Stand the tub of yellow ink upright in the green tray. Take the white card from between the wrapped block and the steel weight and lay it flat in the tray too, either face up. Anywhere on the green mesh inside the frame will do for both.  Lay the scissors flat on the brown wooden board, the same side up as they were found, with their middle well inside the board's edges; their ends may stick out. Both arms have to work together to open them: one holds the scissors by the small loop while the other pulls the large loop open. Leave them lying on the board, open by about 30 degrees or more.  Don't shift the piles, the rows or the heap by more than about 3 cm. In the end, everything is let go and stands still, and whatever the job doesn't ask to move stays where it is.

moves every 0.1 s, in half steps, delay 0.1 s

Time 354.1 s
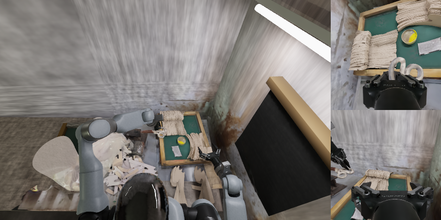C550 R571741378473526593596503527102e591752223 L498761419530589535512533406017e424646337

R440458550508496521500e510530559
R429454555509496526500e511532573
R414448559510494527500e512532582
R401448558505492528500e514530596
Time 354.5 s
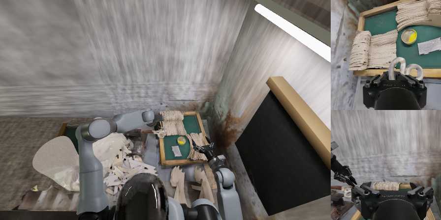C550 R557731390467513593593520530102e593758238 L498761419530589535512533406017e424646337

R390446556501488526500e516524609
R381450550497486524500e516516616
R374458543494486519500e517508620
R366468532489484513500e518496625
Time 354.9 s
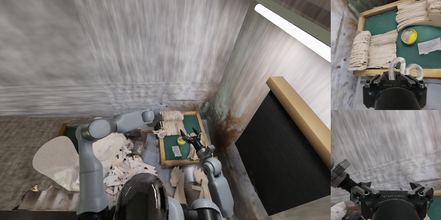C550 R534722400458509590585538536102e597761259 L498761419530589535512533406017e424646337

R363480519486482508500e519484627
R368496508483482500500e519472624
R380514500480484492500e517462620
R393526491480486482500e516450616
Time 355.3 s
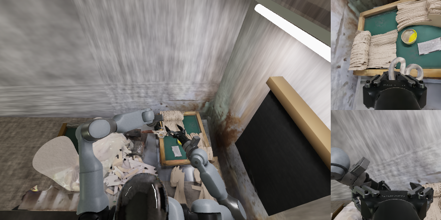C550 R508722403448520583580545539102e600756283 L498761419530589535512533406017e424646337

R412540484480488475500e518442608
R434552480479490471500e517434596
R461562479481494467500e516430584
R485564479483498463500e515428573
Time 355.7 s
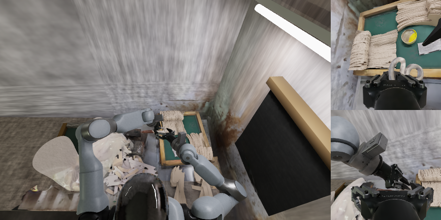C550 R494733399449543575586535538102e603744303 L498761419530589535512533406017e424646337

R504562482485500462500e514430564
R520554486487502465500e513432552
R533548488488504467500e512438541
R539540492492504469500e510446532
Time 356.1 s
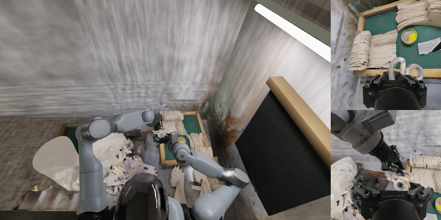C550 R497745394464563569593516534102e606732314 L498761419530589535512533406017e424646337

R537530496494504475500e509456523
R530522498496504481500e506468515
R520510500499502488500e503480508
R507504500e504492502
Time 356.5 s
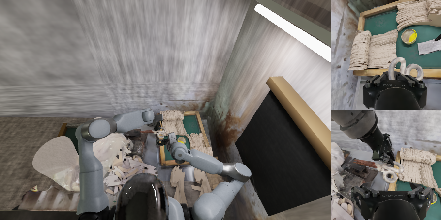C550 R502750394475569568595504531102e607725318 L498761419530589535512533406017e424646337

R503502500
R503500500
hold
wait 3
R494516516499500498460
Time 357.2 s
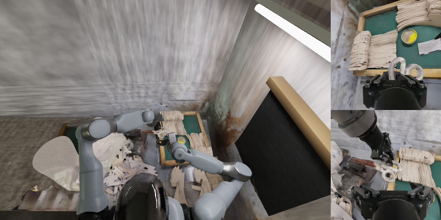C550 R503750394475569568595503531102e606724319 L498761419530589535512533406017e424646337

R488534531498502497460
R483544534498502497469e485482528
R482542530498500497488e490470527
R493524525
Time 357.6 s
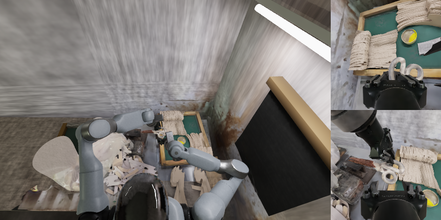C550 R500757400477570568595501531063e604723322 L498761419530589535512533406017e424646337

R492520520
R491520519e497472517
R493522517e497464520
R499512516
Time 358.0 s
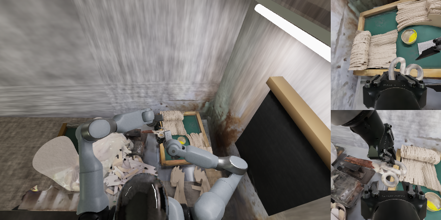C550 R499761404477570567595501531062e603719325 L498761419530589535512533406017e424646337

R498510511
R494510509e495480513
R494512509e496474515
R498508511
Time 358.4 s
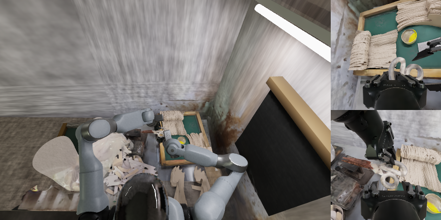C550 R498763406477570567595501531062e603715327 L498761419530589535512533406017e424646337

R499508508
R495506506
R495504503499500498460e494488509
R496502501499500498460e496486508
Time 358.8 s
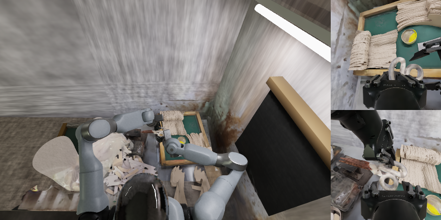C550 R498765407478571567595501531052e602714328 L498761419530589535512533406017e424646337

R500498503500500500460
R500500503501500502460
R500500503501500502460
hold
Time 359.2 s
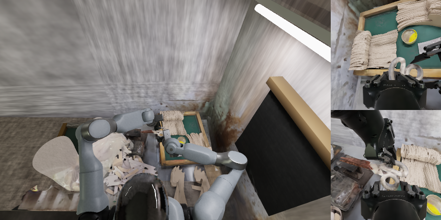C550 R498765407478571567595501531052e602712329 L498761420530589535512533406017e423646337

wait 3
L495500503502488499490
L490498510502474496490
L487500509502470496490
L489500508500470497490
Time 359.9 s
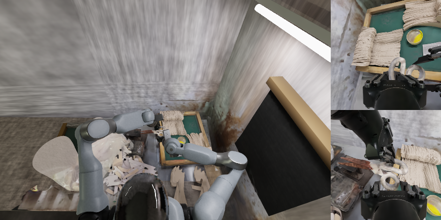C550 R498765407478570567595501531052e602713329 L497760421527588540524534409017e423646337

L493500505499482498490
L494500502500486497490
L491500504500480497490e510492497
L491502504500480497490e517488496
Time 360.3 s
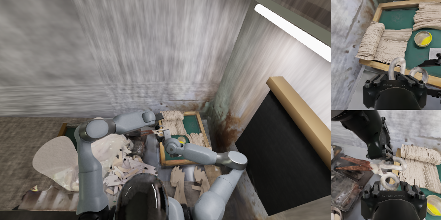C550 R498765407478571567595501531052e602713329 L495760423521587544541533415017e422647337

L491500504502482499490
L491500504502484499490
L491500504500484500490
L492502503500486500490e515492497
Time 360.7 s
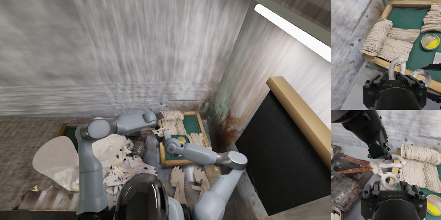C550 R498765407478571567595501531052e602713328 L493760424517586548552533421016e424645337

L492502503500486500490e518490497
L490500503502484499490
L490500503502484499490
L491500501500486500490
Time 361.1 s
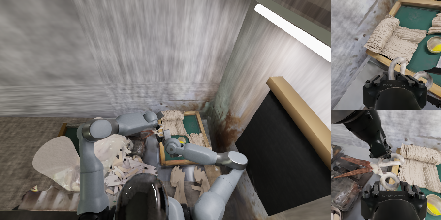C550 R498765407478571567595501530052e602713328 L492760425512586550561533428016e426645337

L491502501500486500490
L491502501502484499490
L490502503500484497490
L491502501499486498490e512496499
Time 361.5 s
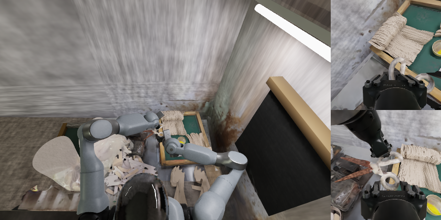C550 R498765407478571567595501531052e602713328 L490759425508586551569533435016e426645337

L496502501500492500490e512496499
hold
hold
hold
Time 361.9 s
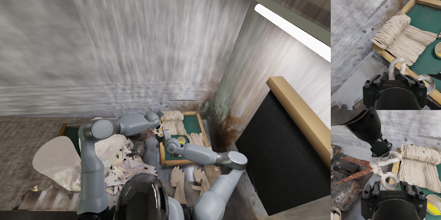C550 R498765407478571567595501530052e602713328 L489759425506586551571532438016e427644337

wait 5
L500500500500500500514
L500500500500500500505
hold
hold
hold
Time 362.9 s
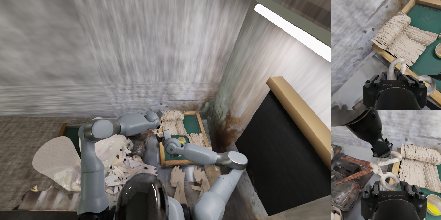C550 R498765407478571567595501531052e602713328 L489759425506585552571533438022e427644336

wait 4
L498490494
L499480488
L500480490
L499478488
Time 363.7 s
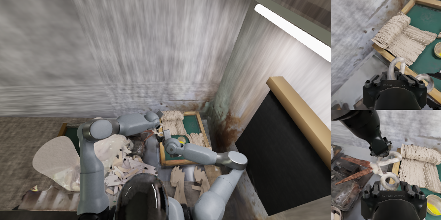C550 R498765407478571567595501531052e602713328 L489757424506585552571533438021e427642335

L497476485
L500472486
L501474484
L501480487
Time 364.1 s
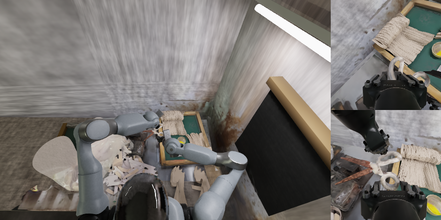C550 R498765407478571567595501531052e602713328 L489753422506586551571533438021e425640333

L501490494
hold
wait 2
L504448537511496495500e493490490
L508346600532492482500e480470472
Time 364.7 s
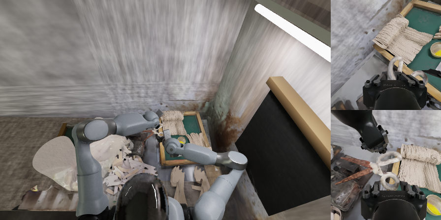C550 R498765407478571567595501531052e602713328 L489749422506585553572533439021e424637331

L506308619538490478500e476464466
L499384567521494488500e486480480
L500476514
hold
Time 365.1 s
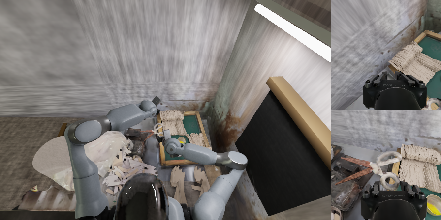C550 R498765407478571567595501531052e602713329 L490724437511574566578535448021e421633327

hold
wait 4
R496500498e500504500
R487498495502498503490e494516499
R472500488503496505490e490532497
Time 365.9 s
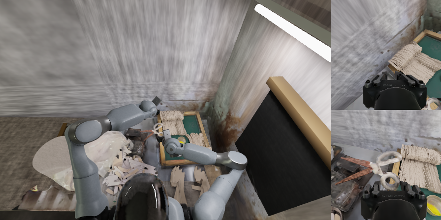C550 R497764408477569568595501531052e601715328 L490725437511574566578535447021e421633327

R456502480506496508490e482550496
R444496473508496511490e475566493
R442492470508498514490e471580484
R445484471508500519490e467592474
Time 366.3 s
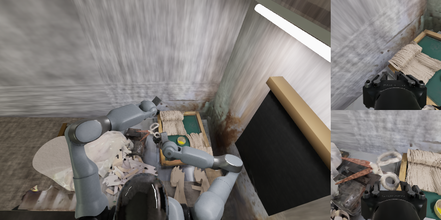C550 R488762404471563572594506532052e597726326 L490725437511574566578535447021e421633327

R450478472509504523490e462600461
R466476473510510525490e457608447
R485474476509516526490e454612432
R513476481507524527490e450612416
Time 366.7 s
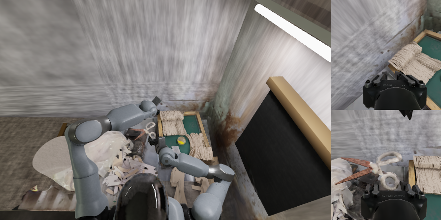C550 R482755401468551580595519527052e589746316 L490725437511574566578535447021e421633327

R545478488507532527490e447608398
R580492488503540525490e445600382
R614510485499548523490e442588367
R647526476496554518490e443574354
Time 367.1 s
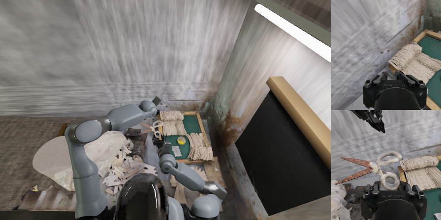C550 R498752401485542589594534500052e579766293 L490725437511574566578535447021e421633327

R675546459494558512490e443558344
R697560438491562504490e443540337
R711572411484564499490e443522337
R716572386483564493490e444504341
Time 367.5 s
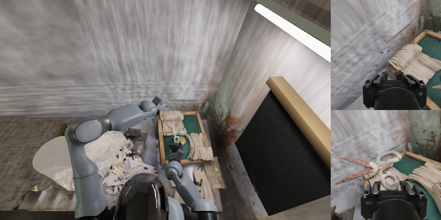C550 R540762390524547585583535457052e567775263 L490725437511574566578535447021e421633327

R711568362481564487490e448488348
R697560342478560483490e451474358
R679542331478554479490e455464368
R658524329478548476490e460458381
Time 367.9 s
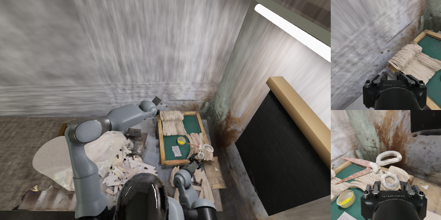C550 R582773360563550559560517422052e557772236 L490725437511574566578535447021e421633327

R633510339478542476490e465456400
R608496355481536480490e469458419
R582488380484528482490e476462436
R555486412487518485490e482470451
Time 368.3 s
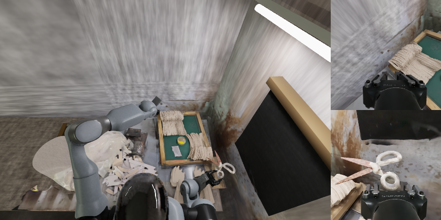C550 R603773333582546535540500408052e551765220 L490725437511574566578535447021e421633327

R529492448491510491490e489480471
R511494477e496490488
R503496493
R500496497
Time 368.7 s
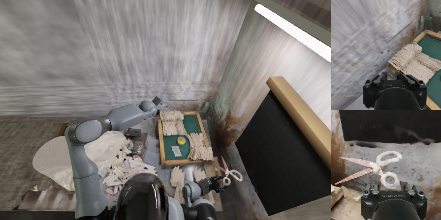C550 R609772324586543528533494406052e549762214 L490725437511574566578535447021e421633327

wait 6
R497510500500500503490e500500500
R497538500496500512490e498502504
R494572499492502523490e497508510
R492592499489502533490e496512518
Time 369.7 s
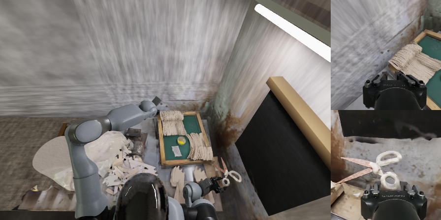C550 R608780324582551526534494406052e548762215 L490725437511574566578535447021e421633327

R484598499489502537490e493514522
R483592497491504536490e492514520
R480584500493504535490e493514522
R481562501495502528490e494512519
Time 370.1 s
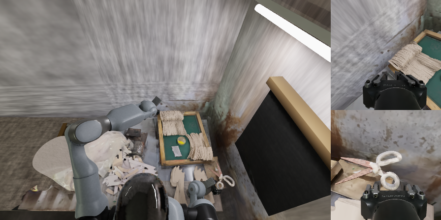C550 R603800324564574521535497406052e548764218 L490725437511574566578535447021e421633327

R488536501497502517490e495508511
R497514502499502506490e497504507
R501504502
hold
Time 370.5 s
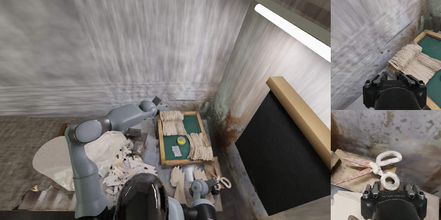C550 R602804324559578520534498406052e547766220 L490725437511574566578535447021e421633327

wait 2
R501508502498500501490
R501514502496500501490
R501514502e551498503
R500514503e560494499
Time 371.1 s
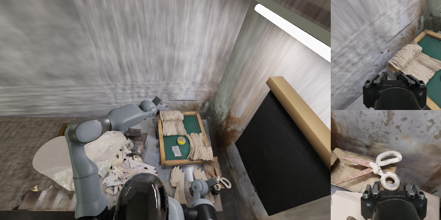C550 R602806324558579518533497406052e549766220 L490725437511574566578535447021e421633327

R503510500
R499512498
R499508498
Re516500501
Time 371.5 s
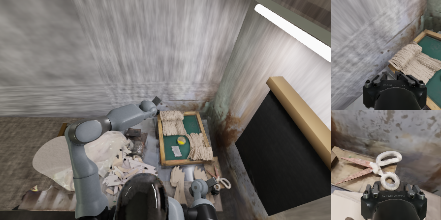C550 R602808324559579518534497406052e555765220 L490725437511574566578535447021e421633327

R498502501497498500514e515500504
R500502500497498500512
R498502501500500500510
hold
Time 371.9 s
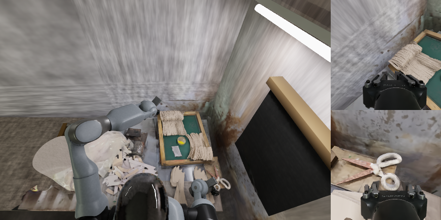C550 R602807324560578518534496406062e556765220 L490725437511574566578535447021e421633327

R497504500
hold
hold
hold
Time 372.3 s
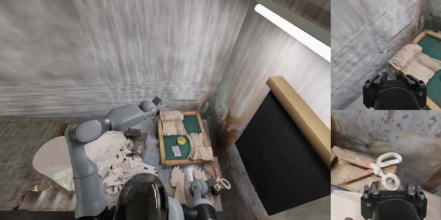C550 R602808324559578518534496406062e557764219 L490725437511574566578535447021e421633327

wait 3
R522470507504498492500e506498498
R564404521516496471500e516490488
R593344527525494455500e528482480
R567364518519494464500e524484483
R529432506508496484500e510492490
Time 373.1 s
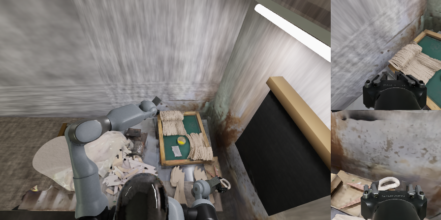C550 R616785328575560529537499407062e559763218 L490725437511574566578535447021e421633327

R506482501
R503496498
R502496499
R502496499
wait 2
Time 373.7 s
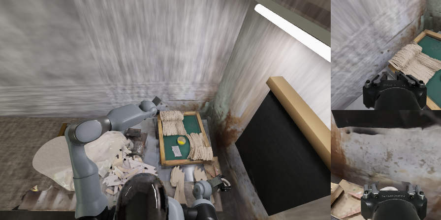C550 R616783328575559530538499407062e560762217 L490725437511574566578535447021e421633327

hold
hold
hold
hold
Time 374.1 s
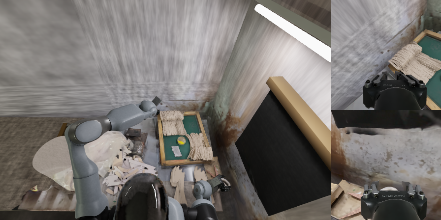C550 R616782328575559530538499407062e560762217 L490725437511574566578535447021e421633327

hold
hold
hold
hold
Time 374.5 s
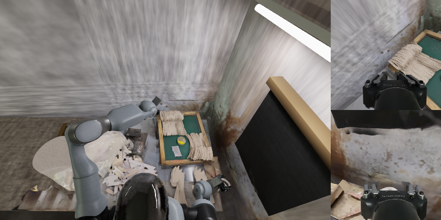C550 R616782328575559530538499407062e560762217 L490725437511574566578535447021e421633327

hold
hold
hold
hold
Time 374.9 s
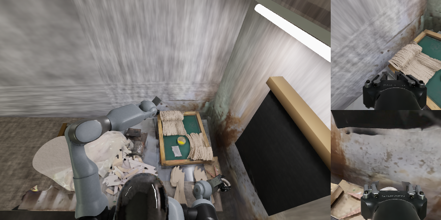C550 R616782328575559530538499407062e560762217 L490725437511574566578535447021e421633327

done
